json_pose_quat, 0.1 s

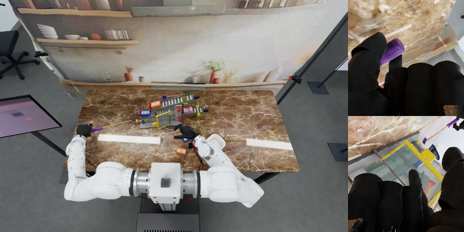R 388 -35 141, -6 99 -15, -98 -3 20, 45, tips -4 -112 212, 8 -174 198, -24 -127 100, -12 -128 91, 9 -120 81. L 439 596 41, 33 -4 -94, 89 33 30, 18, tips -18 129 201, -11 150 191, -28 125 101, -16 123 93, 2 118 87. Camera -164 -33 1264, 53 1 -85, 3 -100 0
{"right": {"position": [0.388, -0.035, 0.141], "rotation": [0.397, -0.496, 0.573, 0.518], "gripper": 0.045, "thumb": [-0.004, -0.112, 0.212], "index": [0.008, -0.174, 0.198], "middle": [-0.024, -0.127, 0.100], "ring": [-0.012, -0.128, 0.091], "little": [0.009, -0.120, 0.081]}, "left": {"position": [0.439, 0.596, 0.041], "rotation": [0.147, 0.571, 0.803, 0.082], "gripper": 0.018, "thumb": [-0.018, 0.129, 0.201], "index": [-0.011, 0.150, 0.191], "middle": [-0.028, 0.125, 0.101], "ring": [-0.016, 0.123, 0.093], "little": [0.002, 0.118, 0.087]}}

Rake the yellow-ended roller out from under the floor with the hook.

{"right": {"position": [0.389, -0.035, 0.141], "gripper": 0.048, "thumb": [-0.003, -0.112, 0.212], "index": [0.009, -0.173, 0.198]}, "left": {"position": [0.428, 0.604, 0.041], "rotation": [0.144, 0.562, 0.810, 0.084], "gripper": 0.000, "thumb": [-0.019, 0.129, 0.201], "little": [0.002, 0.118, 0.086]}}
